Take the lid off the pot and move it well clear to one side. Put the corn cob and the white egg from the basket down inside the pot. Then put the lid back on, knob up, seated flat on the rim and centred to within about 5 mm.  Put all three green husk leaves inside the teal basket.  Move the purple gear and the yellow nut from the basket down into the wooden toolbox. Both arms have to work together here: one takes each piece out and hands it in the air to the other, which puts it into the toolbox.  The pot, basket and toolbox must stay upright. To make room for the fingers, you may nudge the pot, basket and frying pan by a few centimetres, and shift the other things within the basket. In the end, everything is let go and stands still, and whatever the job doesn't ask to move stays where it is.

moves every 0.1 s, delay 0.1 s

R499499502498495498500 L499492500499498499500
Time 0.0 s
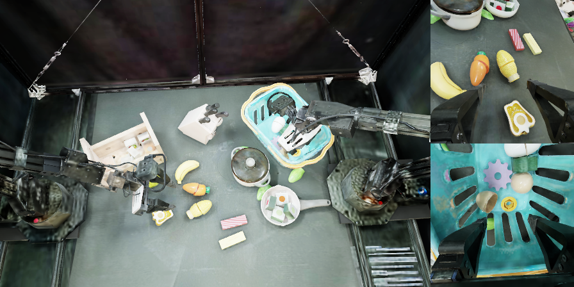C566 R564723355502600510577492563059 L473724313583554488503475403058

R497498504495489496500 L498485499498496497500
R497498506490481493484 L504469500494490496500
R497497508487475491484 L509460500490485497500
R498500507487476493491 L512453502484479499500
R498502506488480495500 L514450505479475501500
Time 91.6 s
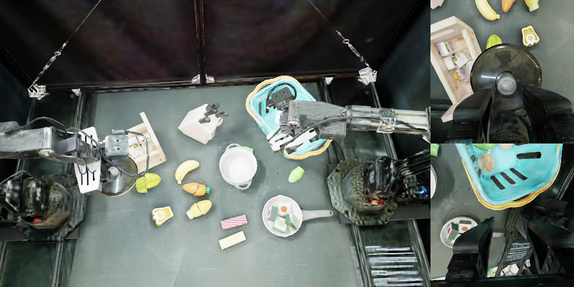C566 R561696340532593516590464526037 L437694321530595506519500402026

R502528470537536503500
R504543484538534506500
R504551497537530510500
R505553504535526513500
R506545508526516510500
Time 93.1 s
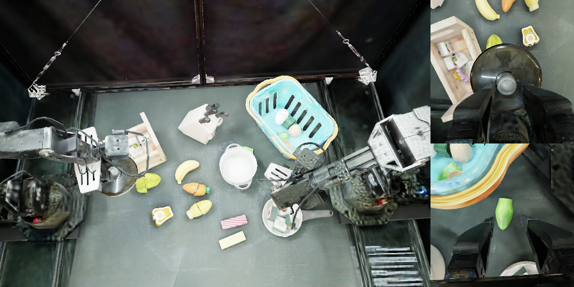C566 R564732333540575553581498442037 L437694321530595506519500402026

R501498503
R501498503
R501498503
R501498503
R501498503
R501498503
R501498503
R501498503
R501498503
R501498503
R501498503
R500498503
R501498503
R501498503
R501498503
R501498503
R501498503
R501498503
R501498503
R501498503
R501498503
R500499502
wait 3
R508508506501501499506
R516517512501502498506
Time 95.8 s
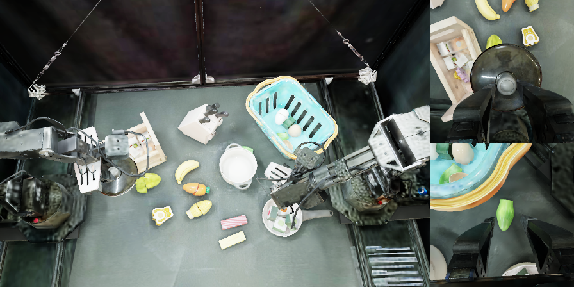C566 R564731334540574554581499442038 L437694321530595506519500402026

R518522514500503499500
R517525514499503499500
R513521511
R510517510
R510514508
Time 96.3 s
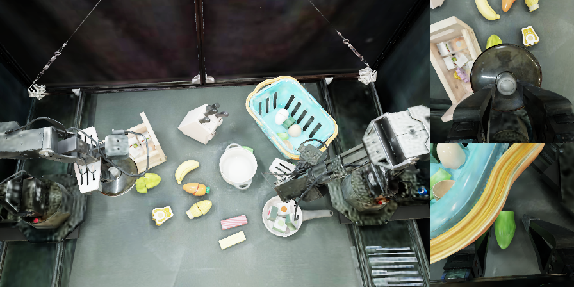C566 R569739339541575552580498440042 L437694321530595506519500402026

R510513508
R508509505
R505506502500501499500
R502504500
R500503499499500500500
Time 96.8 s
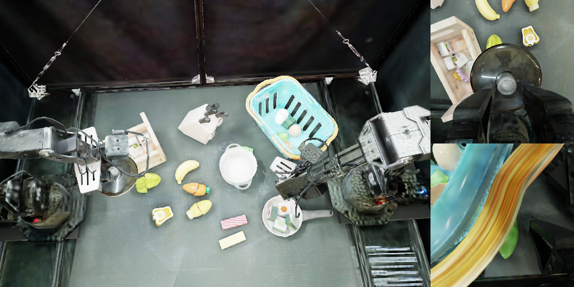C566 R570742341541575553580499440042 L437694321530595506519500402026

R501503499
R501503499
R501503499
R501504499
R502503499
R501503499
R501503499
R501503499
R501504499500501500475
R501503499499501500475
R502503498499501500486
R503503498499501500489
R503503498499501499489
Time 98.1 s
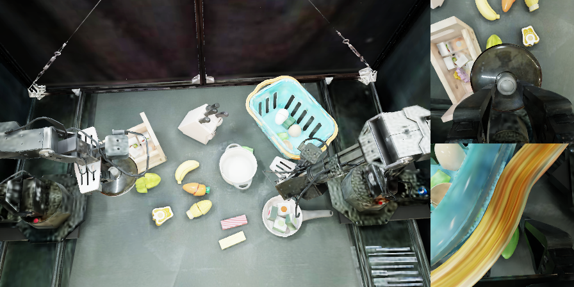C566 R570742342540575553580500440030 L437694321530595506519500402026

R502503498499501499489
R503503498
R502503498
R502503498
R502503498
R503503498
R502503498
R502503498
R503503498
R502503498
R502503498
R495494493499501500490
R487485488498500502490
R483477485
R482473483
R482469479
R480465475
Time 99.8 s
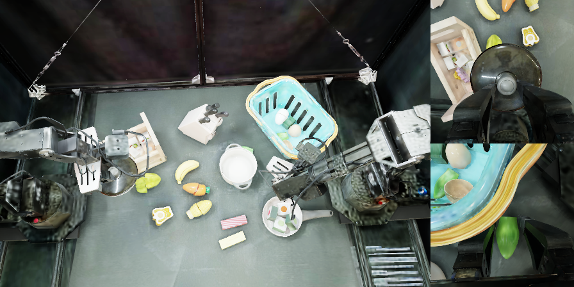C566 R565734337540576551579500438030 L437694321530595506519500402026

R481460473
R482457473
R486449481493495504490
R490441487486492507490
R493434497482488512490
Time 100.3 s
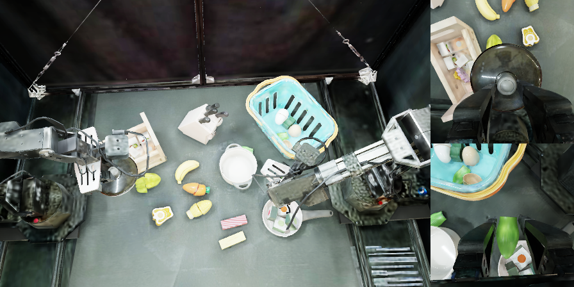C566 R559715329537579549581498442030 L437694321530595506519500402026

R496433505481487515490
R500452534487491512490
R502471559492497508490
R502488577495501505490
R501496582496502504490
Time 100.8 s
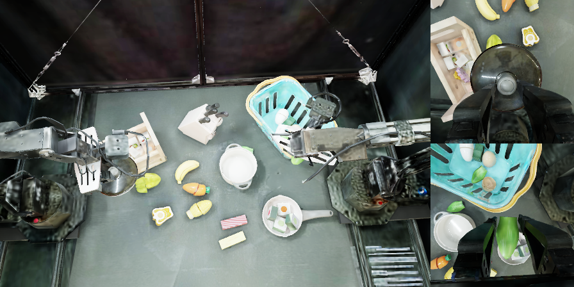C566 R560695341519592534589498455030 L437694321530595506519500402026

R500507580496501505490
R500517579495501505490
R502546552494501503490
R504570528493501502490
R502572507494499501490
